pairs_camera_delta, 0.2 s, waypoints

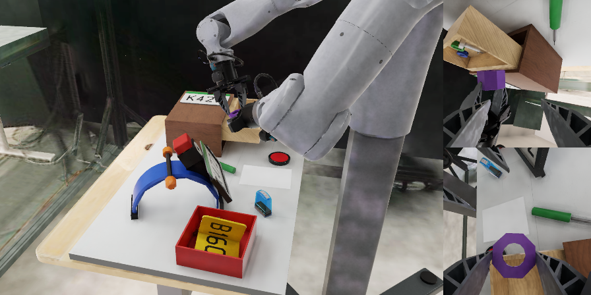R 43 -106 1243, 25 97 -2, -85 22 48, 42. L 40 -88 1163, -42 -1 91, -79 50 -36, 55. Camera 680, 0 -87 -49

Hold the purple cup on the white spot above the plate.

R: position x=-20 y=+0 z=-16 rotation rx=+2.0 ry=+21.4 rz=+1.4 grip=-42 | L: position x=-4 y=-4 z=+0 rotation rx=+0.2 ry=-0.3 rz=+0.3 grip=+1
